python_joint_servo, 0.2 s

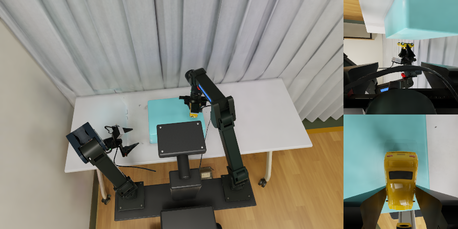R joints 16 140 124 -84 -7 -154, 413 -103 150, -17 5 -98, -18 -98 -2, 43. L joints 34 111 49 -72 70 134, 254 224 185, 35 -91 -24, 93 37 -2, 83. Camera -181 42 1135, 50 -2 -87, -7 -100 -2
right.servo_j([0.281, 2.439, 2.172, -1.467, -0.124, -2.686])
right.gripper.move(0.043)
left.servo_j([0.588, 1.939, 0.859, -1.261, 1.222, 2.334])
left.gripper.move(0.083)

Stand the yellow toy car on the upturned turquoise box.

right.servo_j([0.315, 2.478, 2.197, -1.503, -0.093, -2.809])
right.gripper.move(0.000)
left.gripper.move(0.084)
